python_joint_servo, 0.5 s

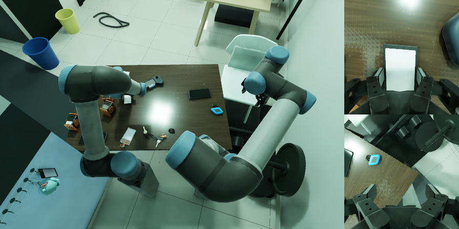R joints -203 -116 115 -90 -91 17, 320 -351 399, 0 -2 -100, -83 -55 1, 85. L joints -164 -53 112 -148 -90 -9, 557 389 18, -1 0 -100, 15 -99 0, 56. Camera -196 17 1172, 47 2 -88, 3 -100 -1
right.servo_j([-3.551, -2.018, 2.016, -1.573, -1.589, 0.298])
right.gripper.move(0.085)
left.servo_j([-2.863, -0.928, 1.954, -2.589, -1.571, -0.151])
left.gripper.move(0.056)

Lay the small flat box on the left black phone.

left.servo_j([-2.830, -1.159, 1.994, -2.405, -1.574, -0.397])
left.gripper.move(0.038)
